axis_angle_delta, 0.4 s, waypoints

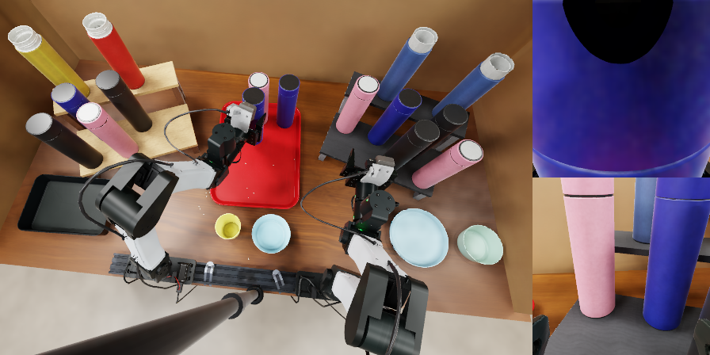R 353 -311 202, 99 -11 -7, -11 -99 0, 87. L 472 26 181, 93 -35 -14, -35 -94 0, 64. Camera 16 -48 866, 34 2 -94, 10 -99 2

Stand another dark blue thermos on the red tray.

right position: -4.3 -6.6 0.8; rotation: 0.03 0.02 -1.00 15.3; gripper: 8.8
left position: 0.3 -9.2 -0.8; rotation: -0.11 -0.23 -0.97 13.2; gripper: 2.3
